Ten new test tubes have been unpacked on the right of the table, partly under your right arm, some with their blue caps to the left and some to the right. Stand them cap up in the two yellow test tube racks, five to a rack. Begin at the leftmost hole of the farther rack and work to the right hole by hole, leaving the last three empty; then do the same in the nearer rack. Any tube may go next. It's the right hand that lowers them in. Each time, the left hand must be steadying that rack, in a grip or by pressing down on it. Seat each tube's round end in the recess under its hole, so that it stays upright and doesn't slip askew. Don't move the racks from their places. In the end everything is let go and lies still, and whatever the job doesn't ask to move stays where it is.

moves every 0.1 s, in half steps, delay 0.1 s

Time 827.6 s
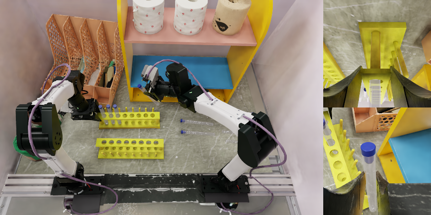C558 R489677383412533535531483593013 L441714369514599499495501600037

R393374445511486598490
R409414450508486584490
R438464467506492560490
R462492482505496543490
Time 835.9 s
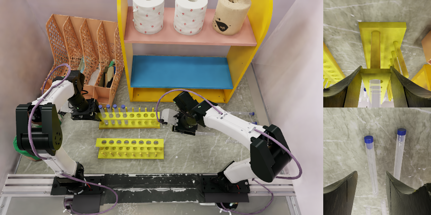C558 R542715358482596522509479597038 L441714369514599499495501600037

R522526518505496477500
R505522515503498490500
R499510513
R495502511
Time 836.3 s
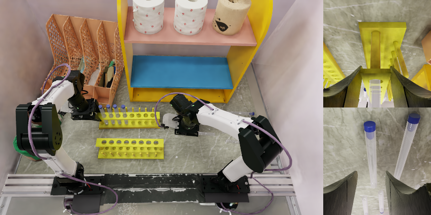C558 R547720359496598519505482598038 L441714369514599499495501600037

R495498511506498501500
R495496511506498501500
R498496511
R497494510
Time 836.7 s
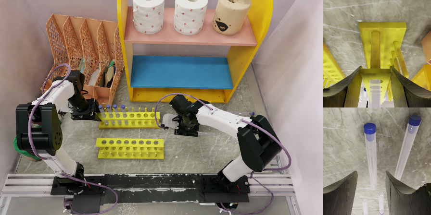C558 R547721359496598519505481598038 L441714369514599499495501600037

R497494510
R499496506
R500496504
R499496502
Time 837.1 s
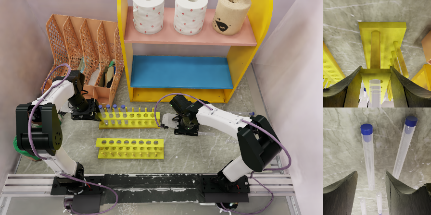C558 R547721360496598520504480598038 L441714369514599499495501600037

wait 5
R499508506502500504500
R499518513504500505500
R501534514504500505500
R502544513
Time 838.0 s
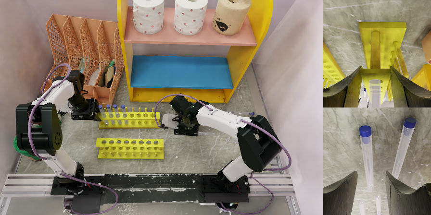C558 R547722360495597522504478598038 L441714369514599499495501600037

R504548509
R506548506497502501500
R506540501
R505532499495502497500
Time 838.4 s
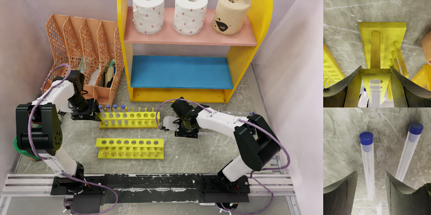C558 R548728361494597523504477597038 L441714369514599499495501600037

R504522498
R503518499
R503516499
R503514499
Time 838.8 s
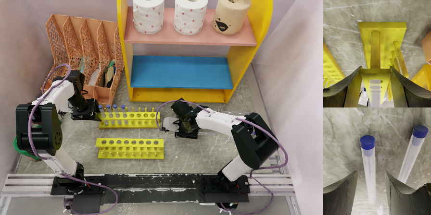C558 R548729361495597523504478597038 L441714369514599499495501600037

R504512498
R504512498
R504512498
R503508499
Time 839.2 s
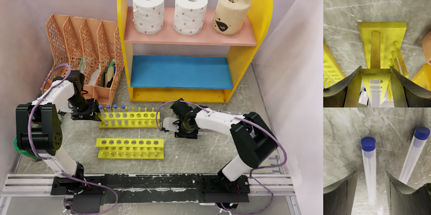C558 R548730361495597522504478598038 L441714369514599499495501600037

hold
hold
hold
R502502501499500502462
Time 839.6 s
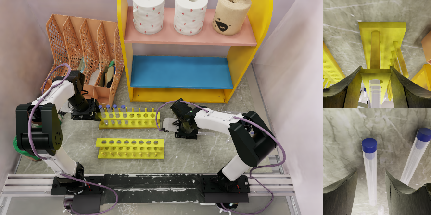C558 R548731361496598521504479598038 L441714369514599499495501600037

R500502500499500502462
R500500500499500502474
R498500496500498500488
R498500496500498500488
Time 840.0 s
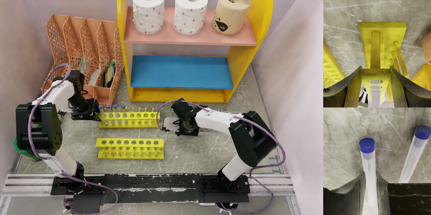C558 R549731361496598521505479598013 L441714369514599499495501600037

R498500496500498500488
R502488489496498500490
R506476483492498498490
R487442487495500511490
R464406494499502525490
R409364520515504556490
R360334542529506580490
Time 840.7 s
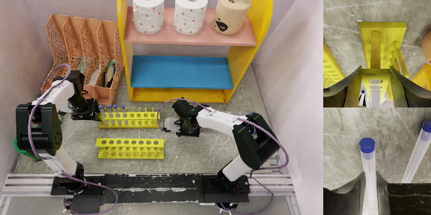C558 R548726359493598518505482598013 L441714369514599499495501600037

R339324543533506597490
R331322540531506603490
R332316538529504606490
R331302540529502611490
